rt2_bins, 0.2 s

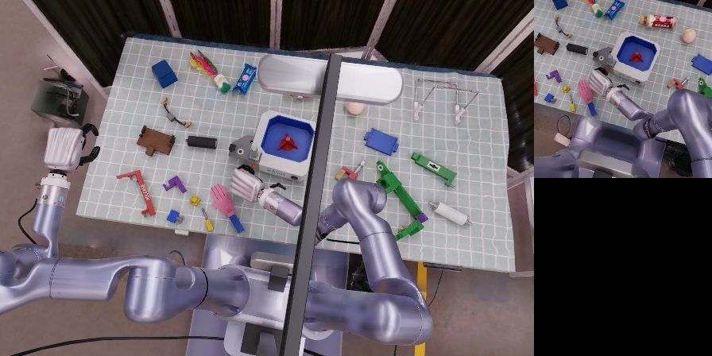R 336 121 51, 25 2 -97, 8 100 4, 15, tips -26 96 107, -46 109 133, -41 79 80, -55 82 68, -71 77 58. L 319 500 284, 50 -41 -76, 85 7 52, 27, tips 9 100 121, 30 120 148, 33 77 94, 46 80 80, 63 78 73. Camera 20 15 1177, 28 4 -96, 14 -99 0

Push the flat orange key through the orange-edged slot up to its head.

0 131 128 128 128 128 128 255 128 128 128 128 128 128 128 128 128 128 128 128 128 128 128 128 128 128 128 128 128 175 128 128 128 128 128 128 128 128 128 128 128 128 128 128 128
